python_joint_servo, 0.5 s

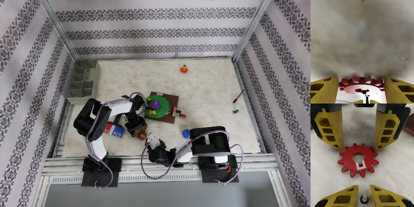R joints 90 109 32 36 44 31, 121 60 19, 70 54 -47, 61 -79 0, 10. L joints -31 103 55 -51 22 -69, 177 112 13, -32 -24 -92, 60 -80 0, 49. Camera -177 22 957, 50 0 -87, -2 -100 -1
right.servo_j([1.573, 1.909, 0.556, 0.636, 0.768, 0.534])
right.gripper.move(0.010)
left.servo_j([-0.540, 1.790, 0.961, -0.888, 0.392, -1.201])
left.gripper.move(0.049)

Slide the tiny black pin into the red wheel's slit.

right.servo_j([1.573, 1.909, 0.552, 0.636, 0.768, 0.543])
right.gripper.move(0.000)
left.gripper.move(0.032)
